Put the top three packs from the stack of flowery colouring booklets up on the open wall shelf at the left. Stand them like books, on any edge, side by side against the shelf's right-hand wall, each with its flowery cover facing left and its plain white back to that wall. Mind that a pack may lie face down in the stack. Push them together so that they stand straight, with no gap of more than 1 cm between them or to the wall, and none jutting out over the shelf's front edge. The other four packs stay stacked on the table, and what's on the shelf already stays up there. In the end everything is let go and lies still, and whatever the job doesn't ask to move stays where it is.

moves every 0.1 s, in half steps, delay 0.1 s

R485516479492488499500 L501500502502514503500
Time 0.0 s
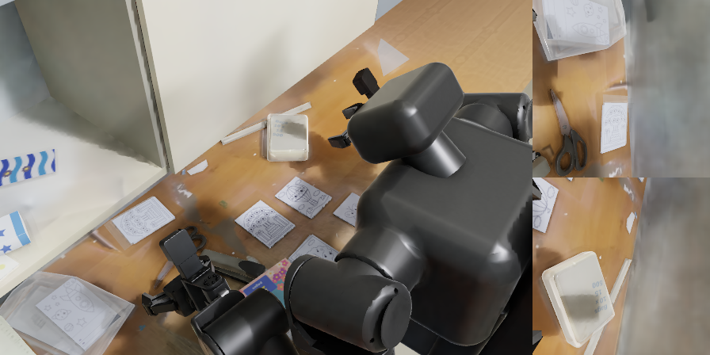C545 R541706493426558534540498592107e629699418 L450708384441556557570502571107e532702300

R471534457484478499500 L501502502505528504500
R476528468487482499500 L499508491501520502500
R485524469485482496500 L499508491501522502500e476462431
R487528462479478495500 L503504498505534504500e470450418
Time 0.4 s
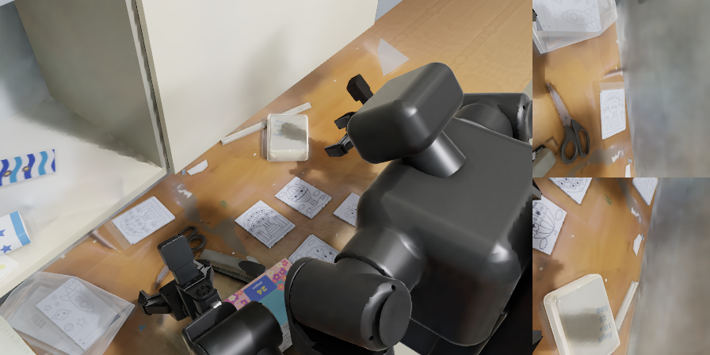C545 R536711485423561517527507596107e631698421 L451707386451552570582500557107e529697289

R492528459475476493492 L499510488502536506500
R498526460474476492492e516482553 L502512489504536505500
R500518460476476491488e515480558 L503510488502536503500
R504518462476478488492 L502512486502536503500
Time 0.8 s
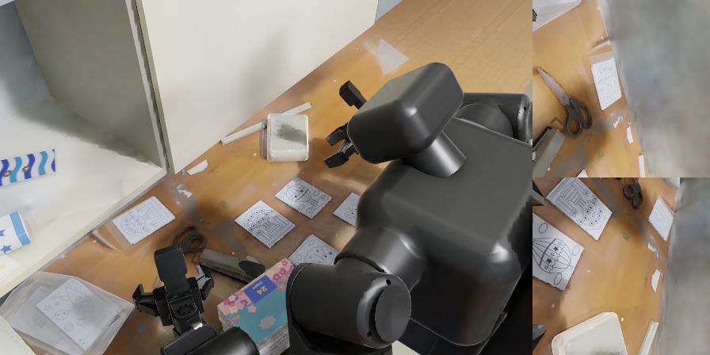C545 R535716476425566492511524596098e632696431 L453708385471548583595502532107e523688277

R503514460476478488490 L503508488504536502491
R503510460473478487493 L505510484503534500491
R505508459475478486490 L507508482503534500485
R503506460475478486493 L507508482503534500490
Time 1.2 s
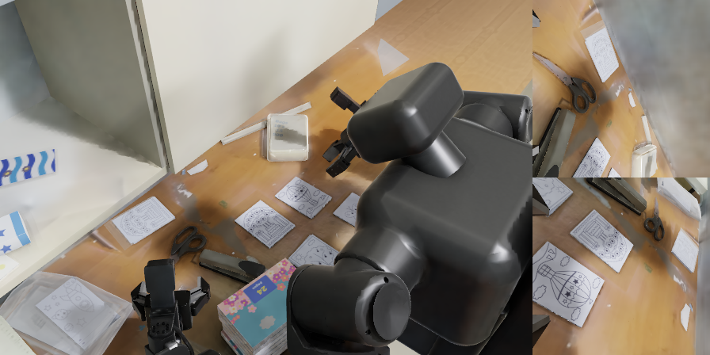C545 R537719467435568468499542591087e632692442 L455708383495544590600502505097e517683272

R501504457475480486491 L510508480503532500484
R499502458477480485494 L513504478503532500488
R499500454475480483491 L518504474502534499479
R497498452475480483493 L520502470503534498485
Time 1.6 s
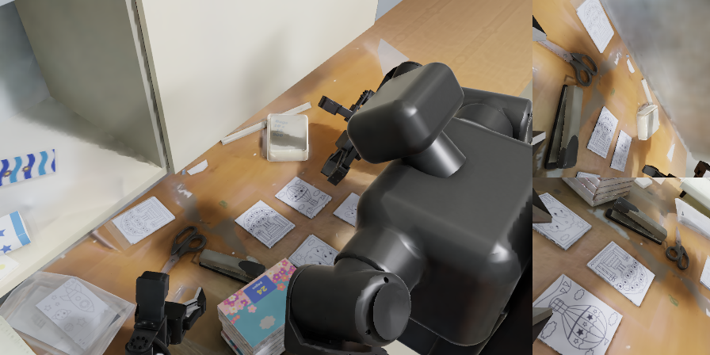C545 R537719457448566446491558581076e629687453 L459709378517542589598502480078e512679270

R498496457474482482490e481440586 L527500466506534498477
R495496456475482479493 L530498463506534498484
R491496454476484481490 L533496461503534498482
R488494447476484481493 L536494458503534498490
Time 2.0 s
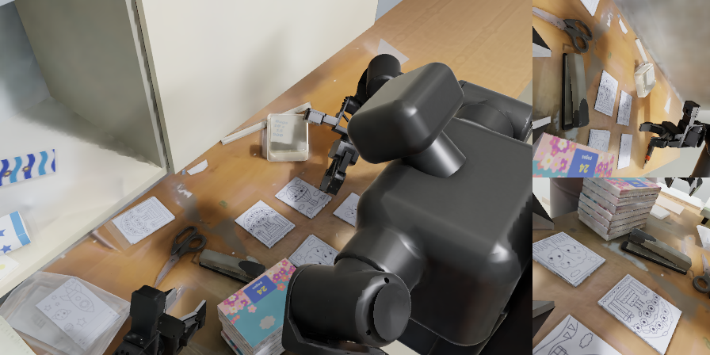C545 R536718446464559428490574566065e623678467 L466708371540538583590501456053e508677269

R485492442476484481489e442468550 L538492457505534496494
R482492441476484481492 L541490458506534495500
R476492441479488481495 L536490464505530496500
R474492434480490483500e433494520 L529490472502524496500
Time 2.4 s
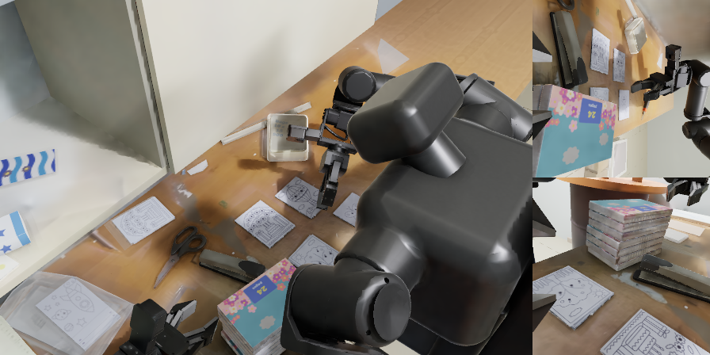C545 R532715432480549415495586550055e612674475 L474706362560534572576502435048e505675269

R479494451483492487500 L520492480502518496500
R479496451486496488500 L517494483502514496500e480476493
R475494446487498489500 L515494484502512496500e477470489
R478498447487498489500e467490509 L515498484500512497500
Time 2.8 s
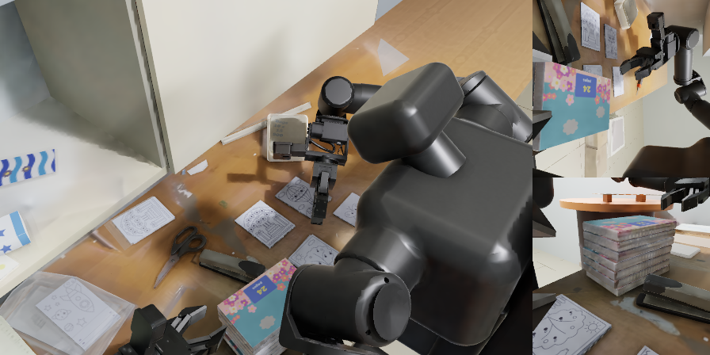C545 R528714421487540409501592540054e603674476 L478704358569531565569501427048e503673268

R485500466492500493500e480478517 L513502491500508497500
R492504476498502497500 L506500495
R491502474497504500500 L505498496499504498500e481474491
R493502473 L505498496e476468491
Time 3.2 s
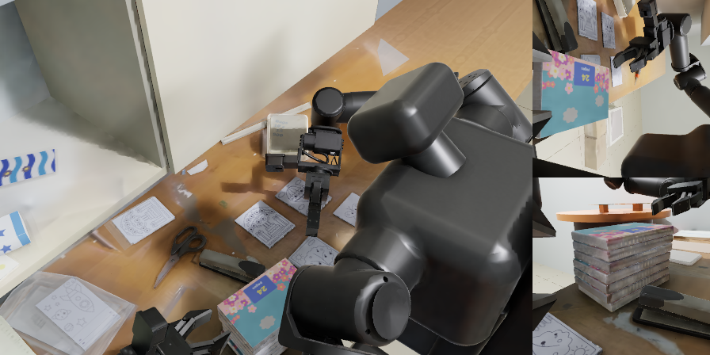C545 R525713415486536408504593536054e600673478 L480703357572530563566501425048e501670267

R495502476499504498500e500488507 L505502494
R493502480e501484512 L505502494500502497500
R498502487499502498500
R496500488 Le485480496
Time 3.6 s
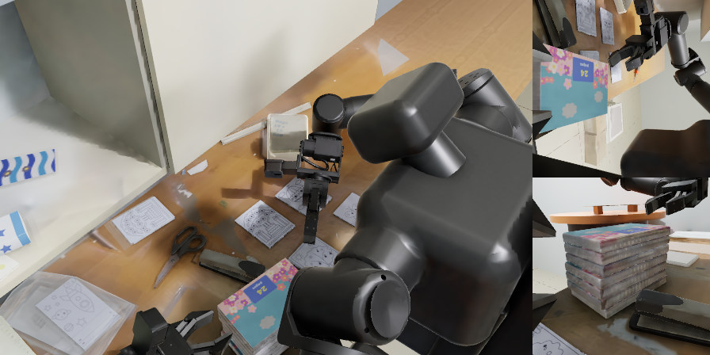C545 R523714411484535408505594535054e600672478 L480704356573530561564500423048e499666266

R496502488 L502498499e482476496
R498502487497502500500 L505502496
R498500487e501494504 L502500499500502500500
R500500490e500490507
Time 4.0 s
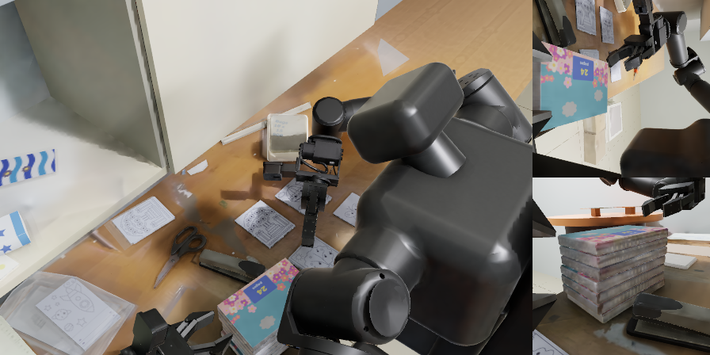C545 R522714408483534407506594533054e600672478 L481704356574530561564500423048e497664266

hold
Le487484499
Le489486498
hold
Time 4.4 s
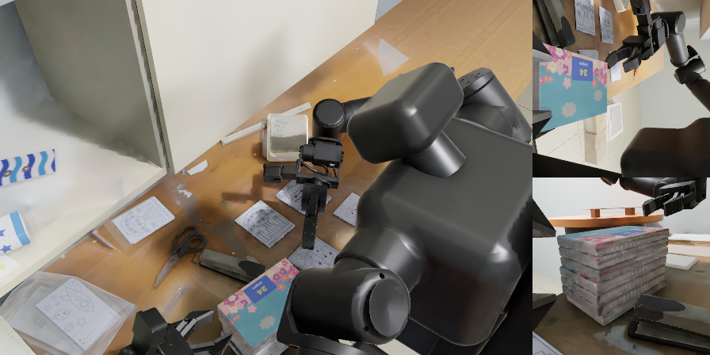C545 R523714408483534407506594533054e600672479 L481703356574530561563500423048e496663266

hold
hold
hold
hold
hold
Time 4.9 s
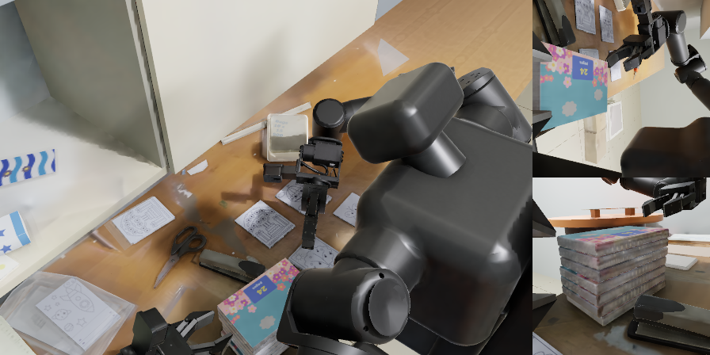C545 R523714408483534407506594533054e600672479 L481703356574530561563500423048e496663266

hold
L511520509
L522540516
L528536522
L528522524
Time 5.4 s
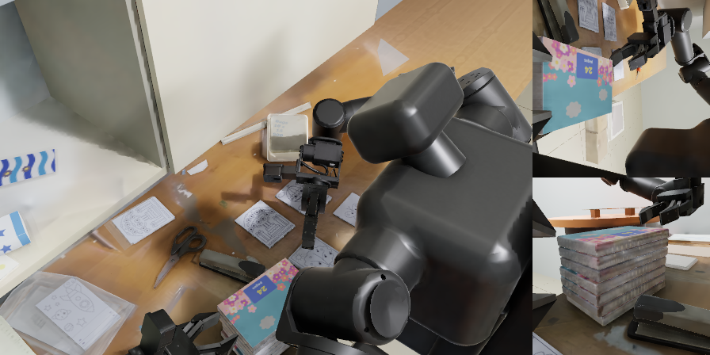C545 R523714408483534407506594533054e600671479 L484709358574530561564500423048e496665266

L529508526
L532502526
L534498527
L534498527
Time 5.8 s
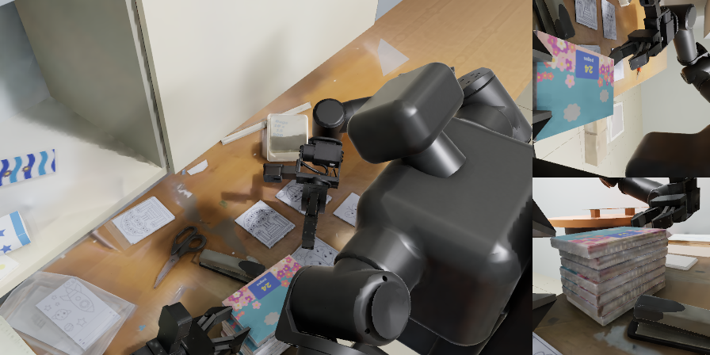C545 R523714408483534407506594533054e600671479 L490710364573530561564500423048e496666267

L534498527
L534498527
L511486509
L491476491
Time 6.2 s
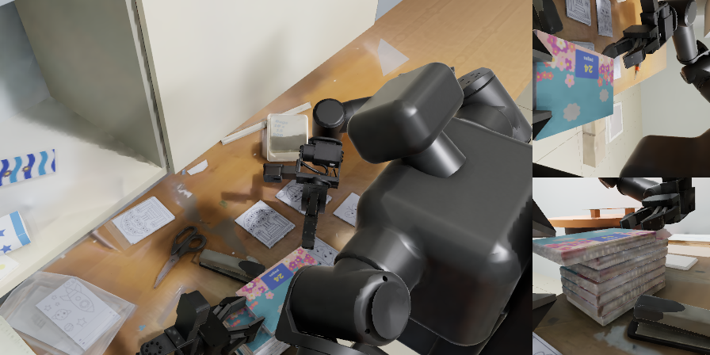C545 R523714408483534407506594533054e600671479 L495710368574529561564500423048e497666267

L476460481
L472448478
L481466487
L495488496
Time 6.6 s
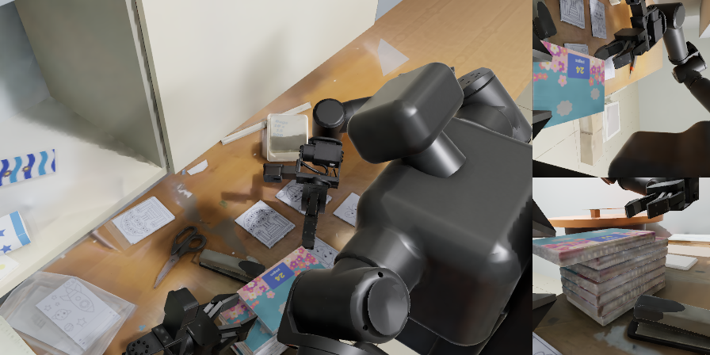C545 R523714408483534407506594533054e600671479 L491702364574530561564500423048e496663265

hold
hold
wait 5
R493500483487500502493 L507494522508496511500
R486498463474500504493 L515486544517492523500
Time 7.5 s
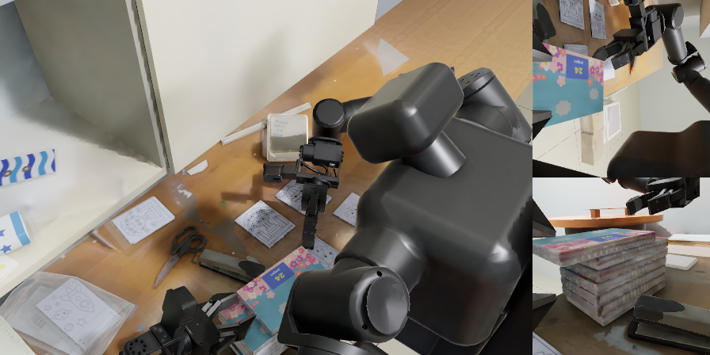C545 R522713407483530406505595530053e599673478 L491702366572531562565503424048e497663265

R484500455469500505489 L521478552520490527500
R482498459468500506492 L521478552520490527500
R485500466469500505490 L520480547519492526500
R490500470471502504493 L520480545519492526500
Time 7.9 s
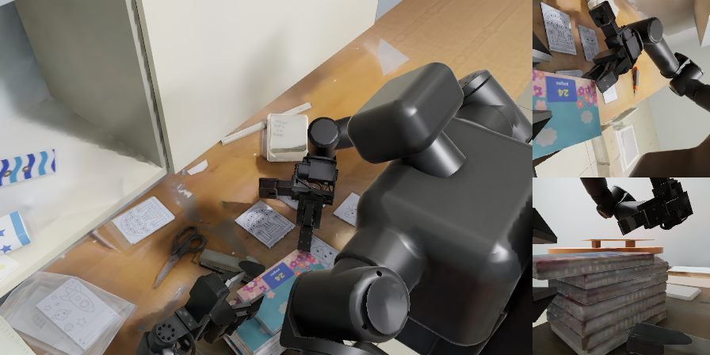C545 R519713399483508402501600508040e596679473 L495698376560535571567526430048e502666264

R495502484481502501460 L520480540520492527500
R498504494494500499463 L517482537520492527500
R498502501500500500475 L514484532520492527500
R500500500500500500483 L511484529520492527500
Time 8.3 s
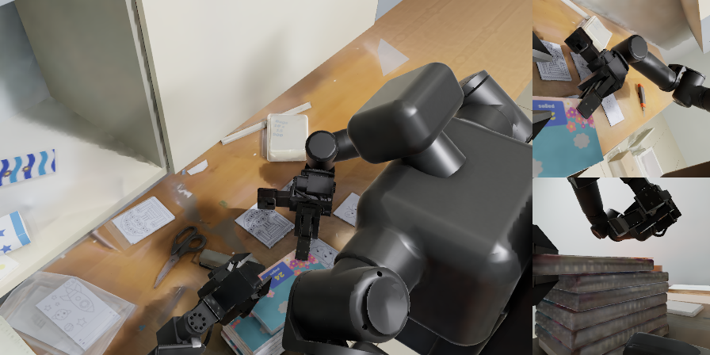C545 R519713397482500402500600500018e595682471 L497695384548537580563549440048e507670265

R499478506500504500483 L509486523519494526500
R500456510500506500483e519480519 L507488520519494526500
R495466516500518503490e541482515 L504490519520492527500
R492490516500526503490 L506490518520494527500
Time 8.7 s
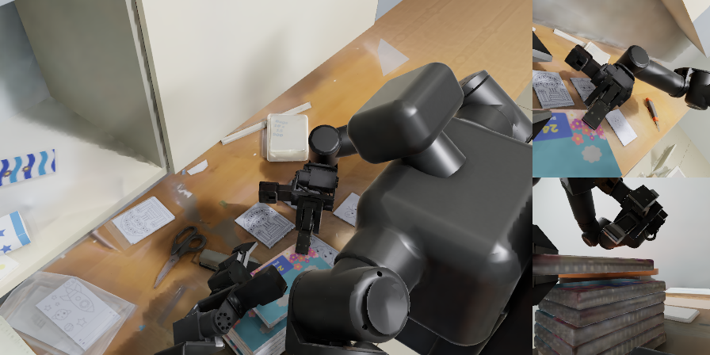C545 R517707399476500403499600500018e600680472 L498693388536534587554569451048e513674266

R498506514497532502490 L506492515522494526500
R497506512497534502490 L503492515522494526500
R498506514498534501490 L502494513519492526500
R498504514498534501490 L501494512519492526500
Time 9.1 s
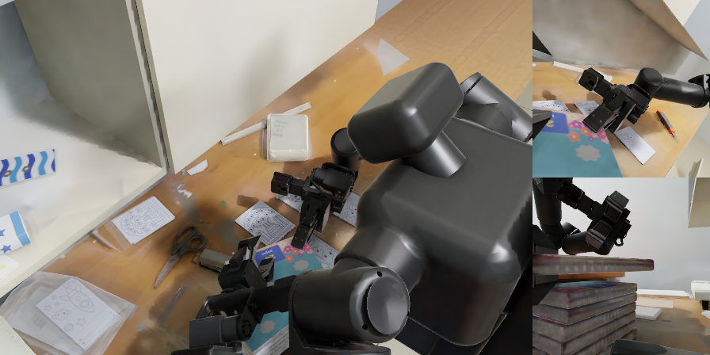C545 R516708402453498412497600499018e613679471 L498692391525527593540584464048e521678268

R499504516498534501490 L504492509519494523500
R501504514498534501490 L503494508518494521500
R501502514497536500490 L502496506517494520500
R502500513497536500490 L502496506517494520500
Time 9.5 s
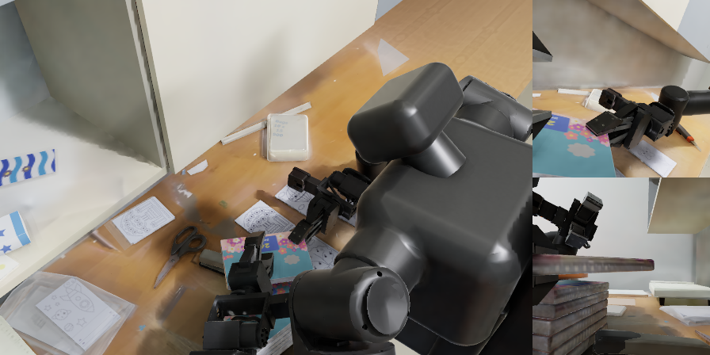C545 R514709406432496427495600500018e625676468 L499690393518518597526594478048e529682270

R505498514499534498490 L502498506514494519500
R503496515500534500490 L502496506513494518500
R502494516500534500490e546496469 L502496506513494515500
R502492513499532498490e544500465 L502496506513496515500
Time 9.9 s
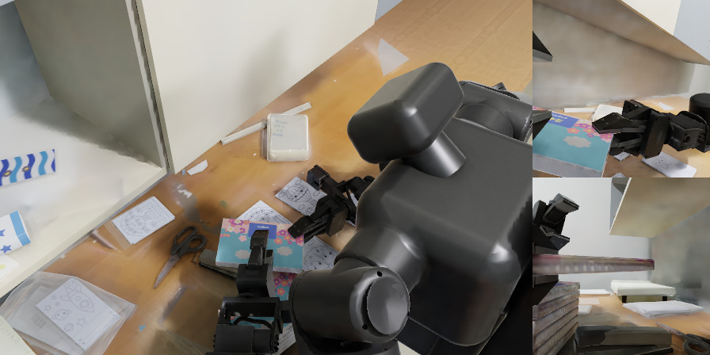C545 R514708410416497446495600501018e634674464 L500690394512510599514598488048e536685274

R502488516498534497490 L502496503511496515500
R502484516499534498490 L500496503509496513500
R502476513499532498490 L502496503509496509500
R499470513496532498490 L502498503509496509500
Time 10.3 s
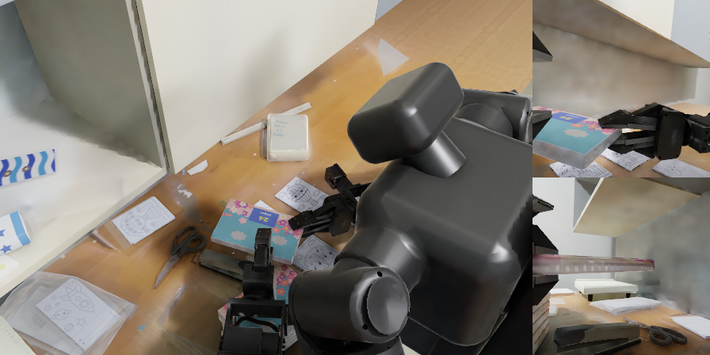C545 R514705414405498468497600502018e641674458 L500689395508504600505600495048e540686277

R492456513496530498490 L504498502506498508500e507498500
R491452511496526498490 L503498500504500505500e499494491
R493458508497518500490 L506500501
R495466506497512500490 L504500502501500502500
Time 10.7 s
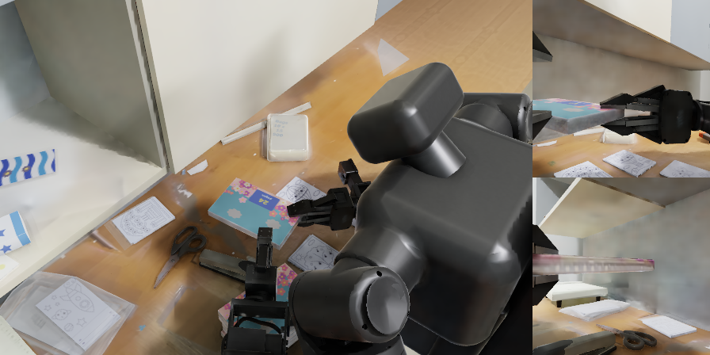C545 R512697417401499486499600501018e645676452 L501689395507501600501600499048e542686277

R495472506500510500490
R496472505500510500490e508510477
R496478505499508498490
R498482507498508501490 Le493492490
